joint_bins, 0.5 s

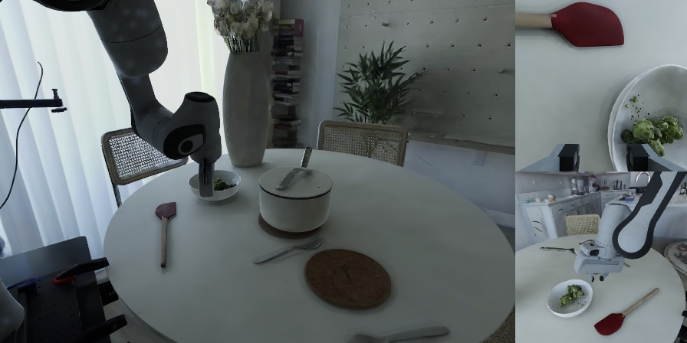R joints -16 31 31 -131 -2 170 -94, 539 184 98, 15 29 -95, 45 83 32, 34. Camera 189 -600 484, 51 77 -38, 83 -56 -1

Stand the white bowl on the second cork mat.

129 128 128 129 128 126 128 111
